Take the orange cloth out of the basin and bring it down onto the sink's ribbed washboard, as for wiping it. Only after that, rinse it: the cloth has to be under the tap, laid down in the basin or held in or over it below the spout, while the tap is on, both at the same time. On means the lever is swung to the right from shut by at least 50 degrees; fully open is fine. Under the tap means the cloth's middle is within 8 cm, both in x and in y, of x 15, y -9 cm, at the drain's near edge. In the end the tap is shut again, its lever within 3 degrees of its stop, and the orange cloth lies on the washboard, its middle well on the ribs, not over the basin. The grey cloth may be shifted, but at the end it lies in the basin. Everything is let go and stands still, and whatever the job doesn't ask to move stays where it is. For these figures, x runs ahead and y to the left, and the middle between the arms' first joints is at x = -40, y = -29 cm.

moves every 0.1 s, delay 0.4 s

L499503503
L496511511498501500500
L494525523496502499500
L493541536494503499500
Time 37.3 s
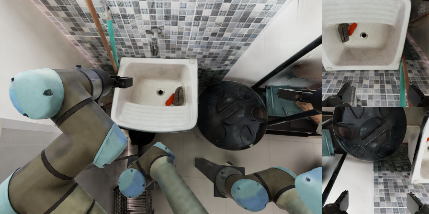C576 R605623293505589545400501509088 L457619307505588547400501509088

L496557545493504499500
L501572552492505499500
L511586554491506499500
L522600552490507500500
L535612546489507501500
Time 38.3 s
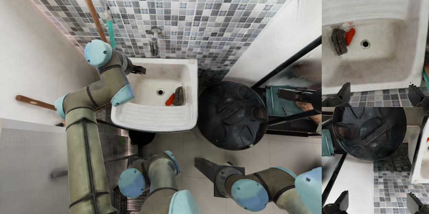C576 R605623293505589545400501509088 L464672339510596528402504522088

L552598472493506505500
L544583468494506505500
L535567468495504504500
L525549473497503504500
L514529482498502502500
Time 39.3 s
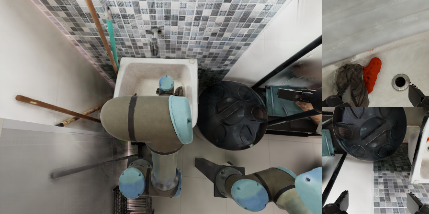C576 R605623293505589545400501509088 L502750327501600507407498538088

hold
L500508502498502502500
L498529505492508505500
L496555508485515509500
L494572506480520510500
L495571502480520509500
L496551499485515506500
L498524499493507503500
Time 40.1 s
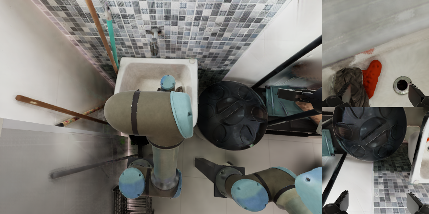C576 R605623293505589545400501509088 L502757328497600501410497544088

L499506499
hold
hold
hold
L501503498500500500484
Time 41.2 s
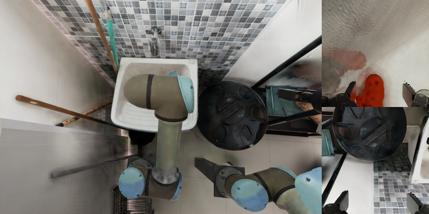C576 R605623293505589545400501509088 L501781328485597481422500563072

L500508500
L499508501
L498508502
L497508503
L495507504
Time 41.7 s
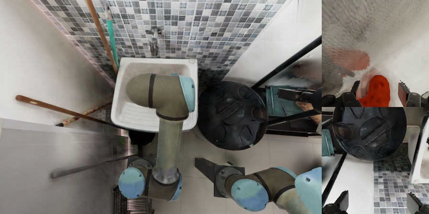C576 R605623293505589545400501509088 L503784327484597481423500564061

L494507505
L494506505
L494505506500501500500
L492504507500502500500
L492504507
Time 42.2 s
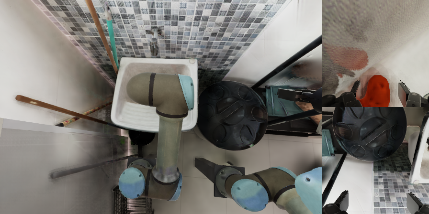C576 R605623293505589545400501509088 L502787328484597481423500564061

L492503507500502500500
L493503506500502500500
L493503506500503500500
L499503502501502500514
L504502499501503500514
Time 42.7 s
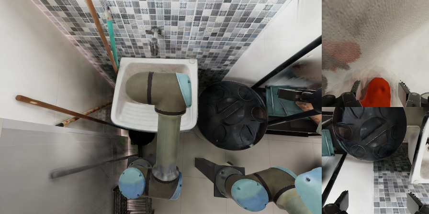C576 R605623293505589545400501509088 L499789330484597481424500565061

L505501497501502500514
L504501497500502500513
L505501498500501500511
L506501500501502499513
L506501503502502498500
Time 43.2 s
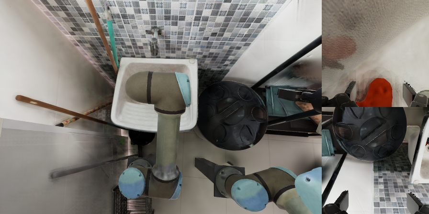C576 R605623293505589545400501509088 L498791331483597483427500568074

L505501505502503498500
L504501504
L503501503501502498500
L503501504
L503501504501502498500
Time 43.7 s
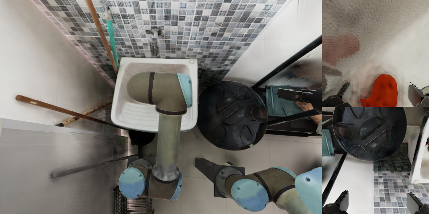C576 R605623293505589545400501509088 L500791331484598485429499570088

L503501504
L503500503501502499500
L503500503
L502500503502501499500
L502500502
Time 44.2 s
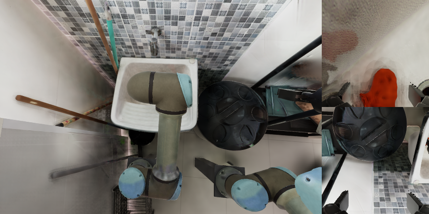C576 R605623293505589545400501509088 L501791333486598487431500572088

L502501502501501499500
L502501502
L503501503501501498500
L503500503
L503500503
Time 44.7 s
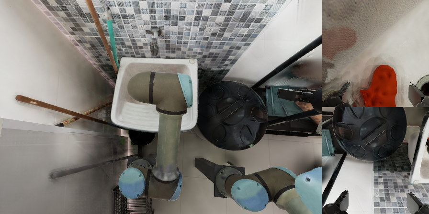C576 R605623293505589545400501509088 L502791334487598489432499573088

L502500503501501499500
L502500503
L502500503
L501501502
hold
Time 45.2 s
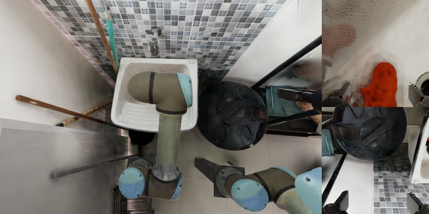C576 R605623293505589545400501509088 L503791335488599489432500574088

hold
hold
hold
hold
hold
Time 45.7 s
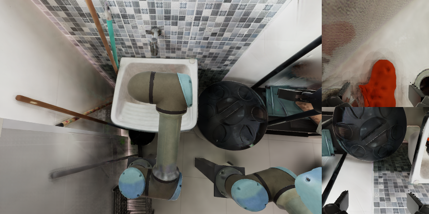C576 R605623293505589545400501509088 L504791336489599490433500574088

hold
L500500500500501500460
L500500500500501500460
L500500500500501500460
L500500500500500500460
L500500500500500500460
L500500500500500500460
L500500500500500500460
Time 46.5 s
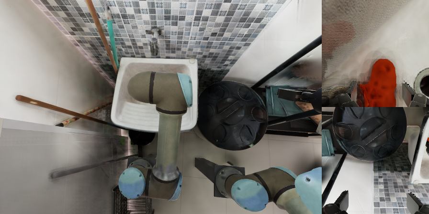C576 R605623293505589545400501509088 L504792336489599490434500575063

L500500500500500500460
hold
hold
hold
hold
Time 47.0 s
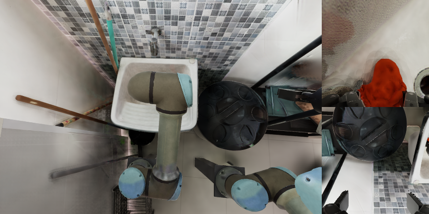C576 R605623293505589545400501509088 L504792336489599490434500575054

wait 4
L495494503
L490487507
L486475507501499499490
L487468506
L492453497502498498490
L496443492503498497490
L498435487504498496490
L498436488504498496490
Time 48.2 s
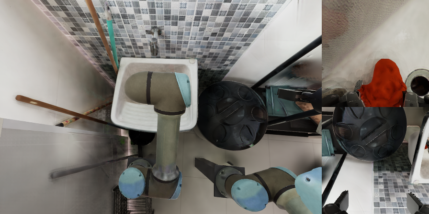C576 R605623293505589545400501509088 L501786337489599491433500575054

L498436485503498497490
L497437481502497497490
L496444469498497496490
L496451460494498496490
L495458450490499496490
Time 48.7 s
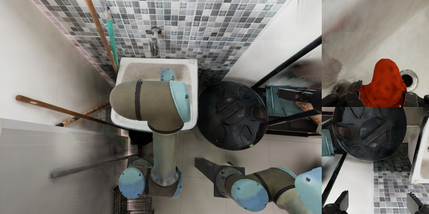C576 R605623293505589545400501509088 L499761333495600495431500573054

L495461448489499497490
L495466450490499497490
L496470454491499497490
L497482473495500498490
L498492489
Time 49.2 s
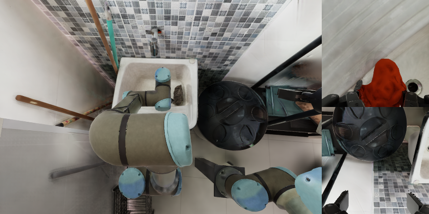C576 R605623293505589545400501509088 L497738316500599487429509570054

hold
hold
L498504498499500501490
L497509497497500502490
L495512495496499503490
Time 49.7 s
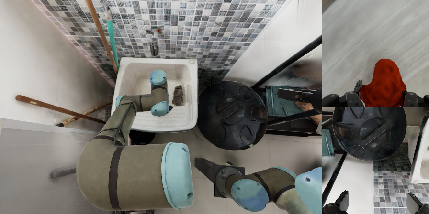C576 R605623293505589545400501509088 L496728302504597477429518568054

L495511495496499504490
L493509493496500504490
L492508492496500504490
L491506491496500504490
L491505490496500504490
L490504489495500504490
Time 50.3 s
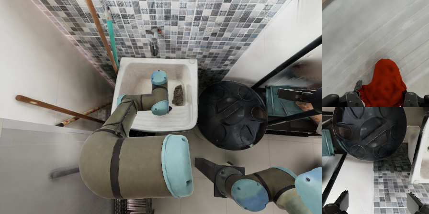C576 R605623293505589545400501509088 L494732301500596473428518567054

L490503488495500505490
L490503488494500505490
L490502489494500505490
L490502489494500505490
L490501490495500506490
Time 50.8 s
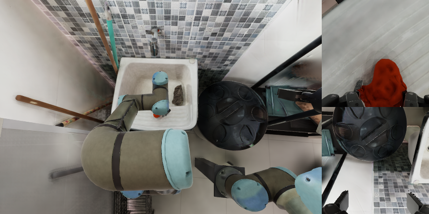C576 R605623293505589545400501509088 L490734297494594467427518566054

L494500493497500504490
L497500497
hold
hold
L500492510506500499490
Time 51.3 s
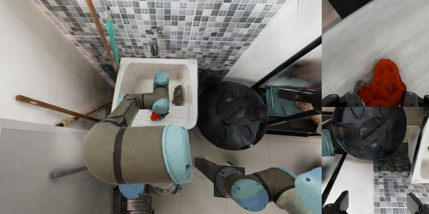C576 R605623293505589545400501509088 L486735292486590460425517564054

L499484521512501498490
L498475532519502496490
L497473535521502496490
L498471536522501496490
L498471537522501496490
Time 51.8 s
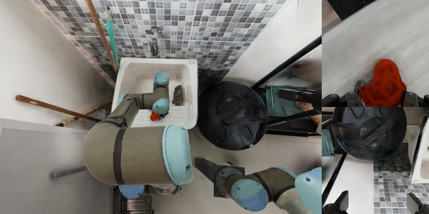C576 R605623293505589545400501509088 L485734294486592463425515565054

L498471536521502496490
L497471536522502496490
L498471536522502496490
L497471536522501496490
L498471537521501496490
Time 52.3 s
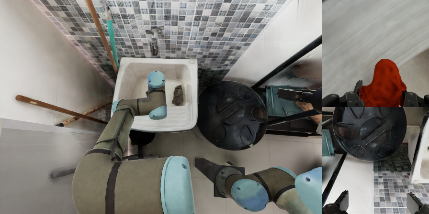C576 R605623293505589545400501509088 L484721310492600495428497569054

L497471536521501496490
L498471536522502496490
L497471536522502497490
L498472534521502497490
L498474532519501497490
